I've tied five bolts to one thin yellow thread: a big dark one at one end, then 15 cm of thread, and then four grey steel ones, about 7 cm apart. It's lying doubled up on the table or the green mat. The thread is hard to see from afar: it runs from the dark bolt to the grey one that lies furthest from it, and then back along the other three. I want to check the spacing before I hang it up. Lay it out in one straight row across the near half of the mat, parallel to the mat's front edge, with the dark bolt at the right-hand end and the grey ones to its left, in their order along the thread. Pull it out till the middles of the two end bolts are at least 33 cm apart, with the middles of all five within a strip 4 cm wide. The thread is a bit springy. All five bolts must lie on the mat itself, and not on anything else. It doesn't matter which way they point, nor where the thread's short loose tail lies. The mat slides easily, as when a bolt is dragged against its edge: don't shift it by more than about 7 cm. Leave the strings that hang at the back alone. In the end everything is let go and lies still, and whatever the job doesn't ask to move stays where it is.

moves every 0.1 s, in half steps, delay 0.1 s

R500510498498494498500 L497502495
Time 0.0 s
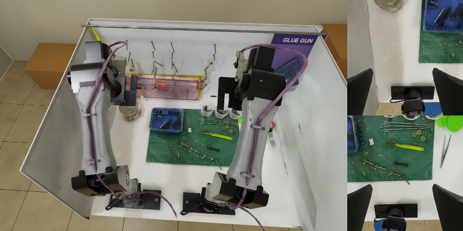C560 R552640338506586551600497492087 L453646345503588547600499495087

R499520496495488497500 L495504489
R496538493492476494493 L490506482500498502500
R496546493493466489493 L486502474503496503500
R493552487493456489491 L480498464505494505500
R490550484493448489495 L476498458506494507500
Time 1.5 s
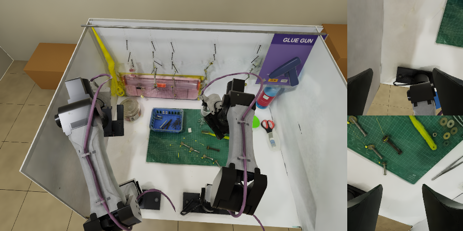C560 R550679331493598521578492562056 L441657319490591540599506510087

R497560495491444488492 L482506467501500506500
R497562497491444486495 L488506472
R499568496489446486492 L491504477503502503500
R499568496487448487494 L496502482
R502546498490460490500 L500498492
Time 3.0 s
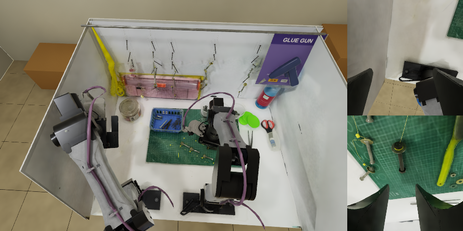C560 R549704329499600501529499596038 L436659312486590540599510511087

R498514500497486497500
R498508502500490498500
R498504502500492498500
R499502504500494500500
R499502504
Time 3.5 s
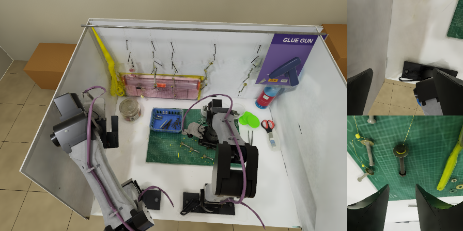C560 R549706328500600499524501597038 L436659312486590540599510511087

R497502505
R499502504
R498502502
hold
hold
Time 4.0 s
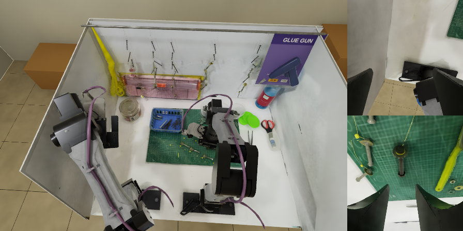C560 R549706329500600499522501598038 L436659312486590540599510511087

hold
hold
R496514501
R494526499
R492532494498500500500
R494522491
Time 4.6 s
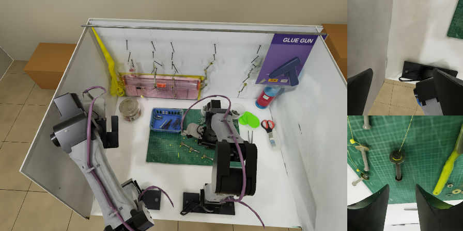C560 R548709330500600501521499598038 L436659312486590540599510511087

R497516495
R497516497
R497518497
R497518495
R499516494500502500500
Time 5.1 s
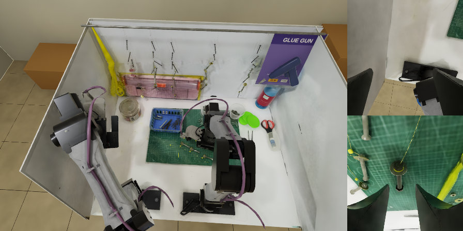C560 R548713329500600500520500598038 L436659312486590540599510511087

R499514494500502500494
R499510494498502498494
R499506496498504500494
R501504496
hold
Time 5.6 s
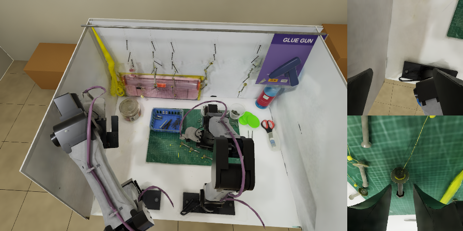C560 R547715329500600500519500598030 L436659312486590540599510511087

R501502496
hold
hold
R502500498500504500495
R502500500500502500495
hold
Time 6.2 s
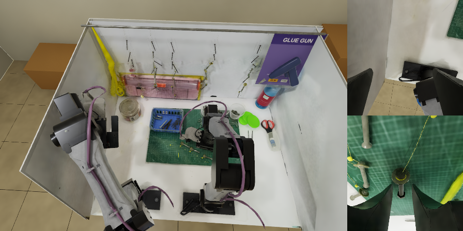C560 R547715329500600500520500598027 L436659312486590540599510511087

hold
hold
hold
R500500500500500500475
R500500500500500500475
R500500500500500500490
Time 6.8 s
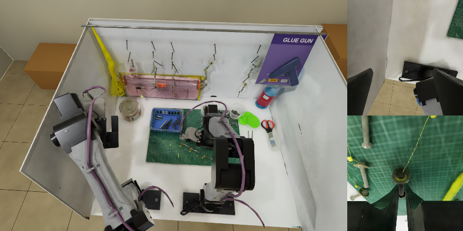C560 R547715329500600500520500598007 L436659312486590540599510511087

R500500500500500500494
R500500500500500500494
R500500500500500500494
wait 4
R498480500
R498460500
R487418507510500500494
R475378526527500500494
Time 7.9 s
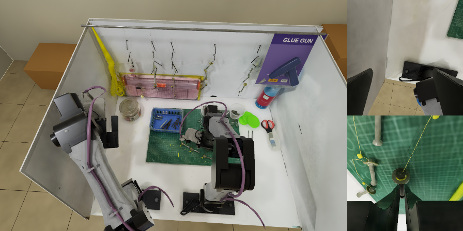C560 R547713325500600494521506598007 L436659312486590540599510511087

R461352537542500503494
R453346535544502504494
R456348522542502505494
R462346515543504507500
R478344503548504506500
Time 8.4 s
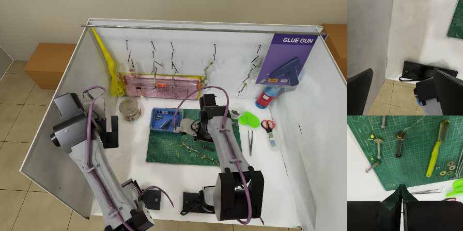C560 R540688328499599514519486597000 L436659312486590540599510511087

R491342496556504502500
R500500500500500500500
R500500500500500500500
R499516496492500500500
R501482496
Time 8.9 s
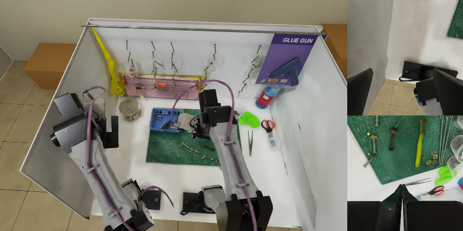C560 R538676328498596526520475595000 L436659312486590540599510511087

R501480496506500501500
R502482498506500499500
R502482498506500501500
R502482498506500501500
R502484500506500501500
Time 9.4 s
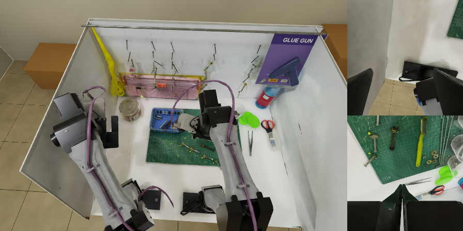C560 R538675328498596527520474594000 L436659312486590540599510511087

R500486502
R501490504
R501492504
R500496502
hold
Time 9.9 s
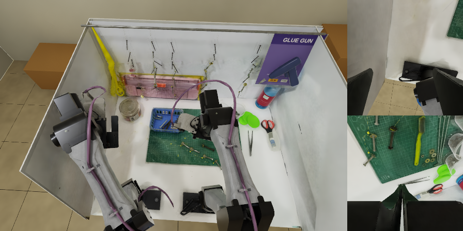C560 R538674328498596529521472594000 L436659312486590540599510511087

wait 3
R503516503496502499514
R505532505492506500507
R510562508484512500512
R514592507475518499506
R514600497469520501506
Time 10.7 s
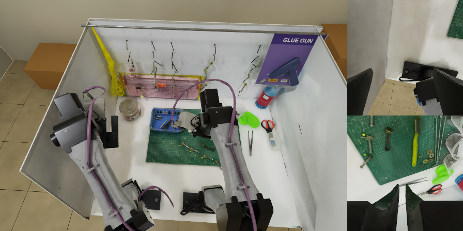C560 R539676330498596529523473593011 L436659312486590540599510511087

R515598493469522501513
R513590493473520500512
R512588489475518499507
R509578486475516499500
R509560484480514500500
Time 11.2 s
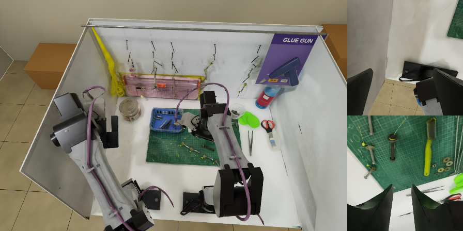C560 R541691332500599516533485593026 L436659312486590540599510511087

R507554484484512500507
R505552485484512500507
R504552483484510500500
R504550481484510500500
R504546481484508500500
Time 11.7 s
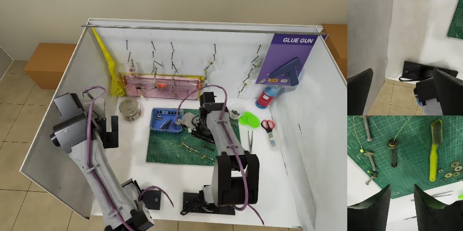C560 R542697333501599511538490592033 L436659312486590540599510511087

R504546481484508500500
R504546483485508499500
R504542481485508499500
R503536479488506501500
R503532479488506501500
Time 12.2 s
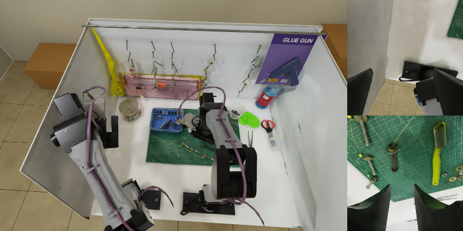C560 R542700333501600508540493591033 L436659312486590540599510511087

R503528479490504500500
R501528479490504500500
R501528479490504500500
R500522484490502500500
R500512492
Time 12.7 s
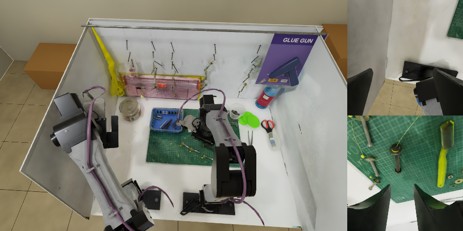C560 R542703331501600504542496591033 L436659312486590540599510511087

R499506496
hold
hold
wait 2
R500514498
R500526498498498500500
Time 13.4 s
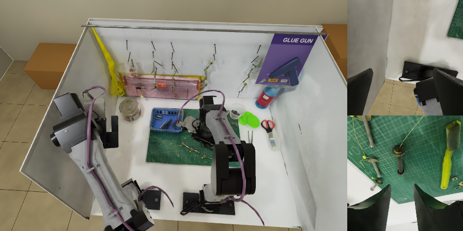C560 R542704330501600503542497591033 L436659312486590540599510511087

R499536494496496499500
R499536494494496499500
R497530495496494499500
R497524497498494500500
R498512498
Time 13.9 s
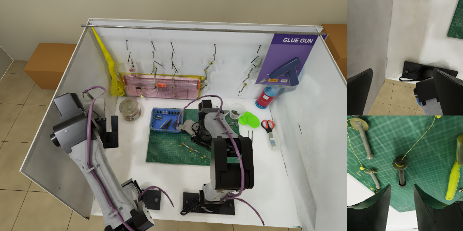C560 R542711329501600500542499591033 L436659312486590540599510511087

R498510498
R497512503
R496516501
R498514500498494500500
R498512498498494500500
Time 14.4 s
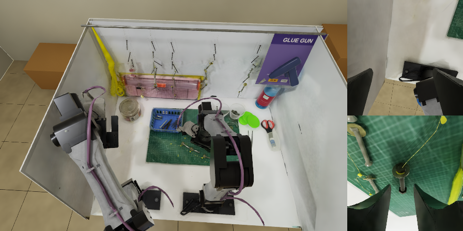C560 R542714329501600500542499591033 L436659312486590540599510511087

R496510501
R496506501500494500496
R497502503
hold
R497500503
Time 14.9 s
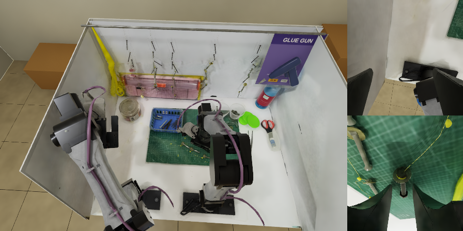C560 R542716329501600500542500591030 L436659312486590540599510511087

R497500503
hold
R498500502500496500495
R498500500500498500495
hold
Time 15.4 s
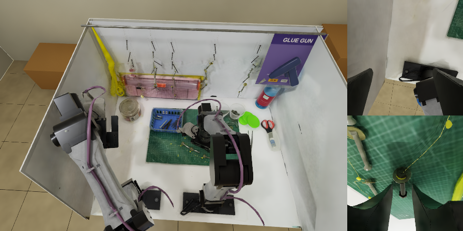C560 R543716329501600500541500591026 L436659312486590540599510511087

hold
hold
hold
R498500500500500500475
R500500500500500500475
R500500500500500500491
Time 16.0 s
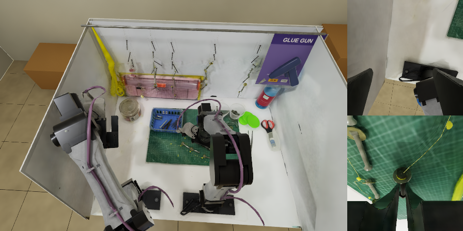C560 R542716329501600500541500591008 L436659312486590540599510511087

R500500500500500500494
R500500500500500500494
R500500500500500500494
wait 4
R498480500
R498460500
R489418507511498502494
R479378525525496503494
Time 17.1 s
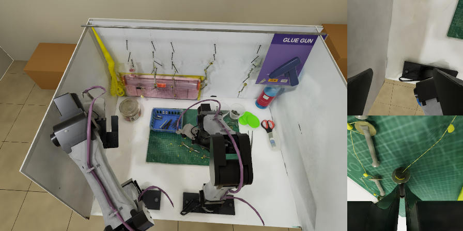C560 R542714326502600495540504592006 L436659312486590540599510511087

R469348534540494505494
R462344533546494506494
R467344518546496506494
R474344510544496506494
R492342500550498503494
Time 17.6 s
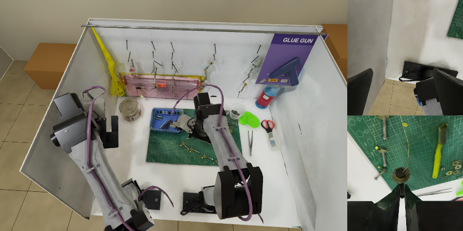C560 R536688328499599515532486594006 L436659312486590540599510511087

R505342495555500498494
R521342485556500494494
R532342478556500492494
R539342475557500489494
R541342472557498487494
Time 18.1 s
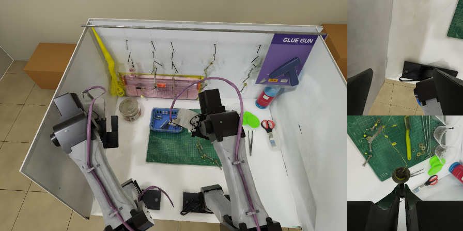C560 R537659325498589545529457586006 L436659312486590540599510511087

R543346472554498486494
R544352470552498486494
R541372470544500488494
R535388472539498489494
R525414476529498491494
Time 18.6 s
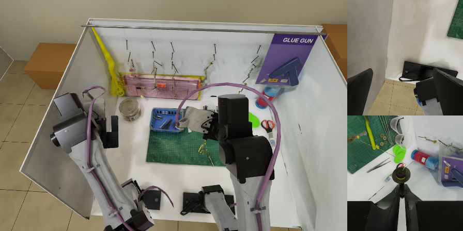C560 R544630320502568573523429566006 L436659312486590540599510511087

R516432480523496493494
R506456482516496497494
R503468485512498499494
R503474485510500500494
R503476485510502500494
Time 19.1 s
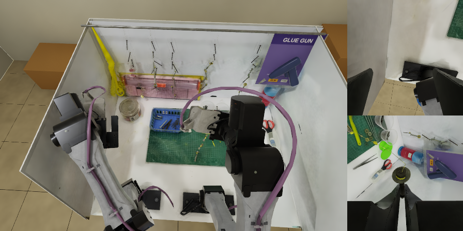C560 R546625320502564577519424562006 L436659312486590540599510511087

R503476485510502500494
R505476485511502502494
R505480487508502500494
R501488494
R498496498
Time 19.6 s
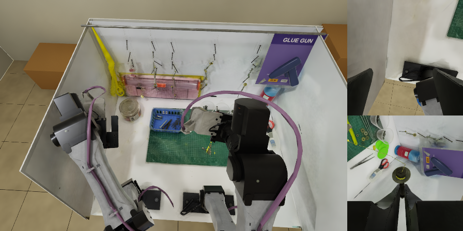C560 R546622318503560580520421558006 L436659312486590540599510511087

hold
hold
R486510503495498505494
R475520506492496512494
R453532509486494521494
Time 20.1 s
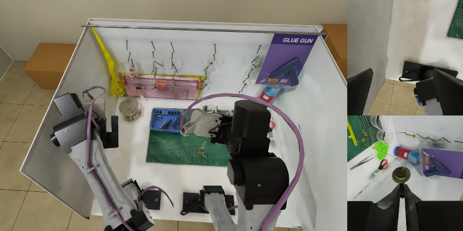C560 R545622317501560580519421559006 L436659312486590540599510511087

R439546510482492529494
R448546507481498525494
R442548507479500525494
R432548507477498528494
R434548509475500526494
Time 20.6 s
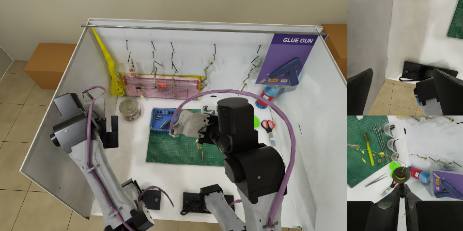C560 R531627318481565573523430568006 L436659312486590540599510511087

R430540509475500526494
R422532509475500526494
R413526507476498528494
R440516505482502522494
R437506504486502520494
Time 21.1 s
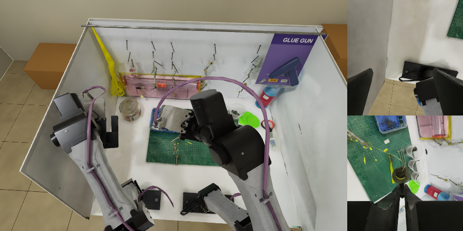C560 R516634320469573561528446579006 L436659312486590540599510511087

R425498502486500520494
R431498505487500517494
R430504507487504513494
R423502503487504513494
R435498504490504510494
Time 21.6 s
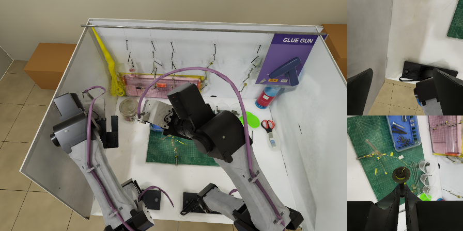C560 R504634320461575553527454585006 L436659312486590540599510511087

R436500508488506511494
R430498507488506511494
R438498508490504508494
R432502507488504509494
R424500507486502509494
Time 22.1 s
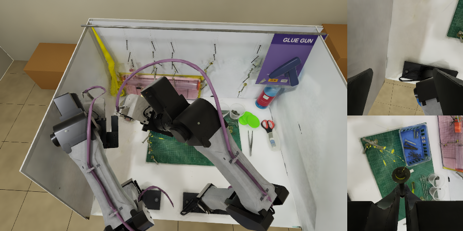C560 R490634321457577546528463588006 L436659312486590540599510511087

R435500504490502508494
R439504514487502507494
R438500524488502509494
R445500539493502506494
R461506548498504498494
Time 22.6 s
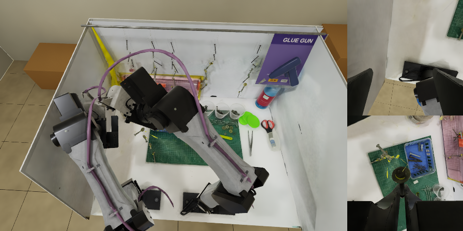C560 R478634325454578542529468590006 L436659312486590540599510511087

R486504554503504495494
R506500562507506494494
R535500546508506492494
R553502525508504492494
R564502504508502492494
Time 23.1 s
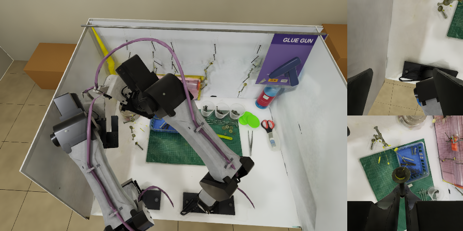C560 R476634334457579544531467589006 L436659312486590540599510511087

R573502486508502492494
R573498478509500494494
R573500478509502494494
R574516481504502491494
R574530483500500490494
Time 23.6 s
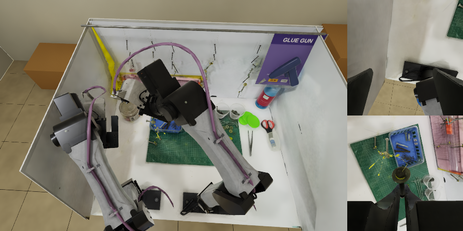C560 R492634331461578549531462587006 L436659312486590540599510511087

R575548487493500487494
R571558486489496486494
R567564487485494487494
R564568486483494487494
R562568484483492489494
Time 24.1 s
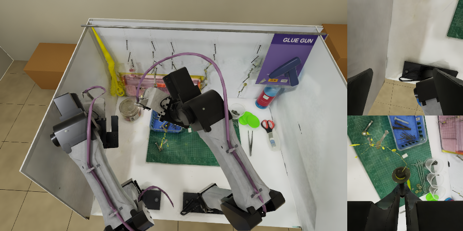C560 R507644330469584544531465588006 L436659312486590540599510511087

R562568482485492489494
R542550485488492492494
R542550485488492492494
R550558485486492493494
R562568482483494489494
